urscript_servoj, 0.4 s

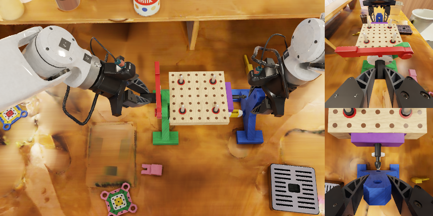R joints 38 -58 -76 -96 69 5 39, 416 -216 97, 0 25 -97, 100 -2 -1, 43. L joints -7 -39 28 -92 -59 8 -46, 423 66 128, -2 -69 -72, -100 2 1, 24. Camera 94 39 784, 42 -1 -91, -4 -100 0
servoj([0.6670, -1.0179, -1.3285, -1.6728, 1.1997, 0.0873, 0.6883]) # right
rq_move(132) # right
servoj([-0.1158, -0.6882, 0.4873, -1.6087, -1.0328, 0.1456, -0.8077]) # left
rq_move(187) # left

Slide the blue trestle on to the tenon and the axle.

servoj([0.6628, -1.0284, -1.3175, -1.6765, 1.2100, 0.0960, 0.6815]) # right
rq_move(255) # right
rq_move(255) # left
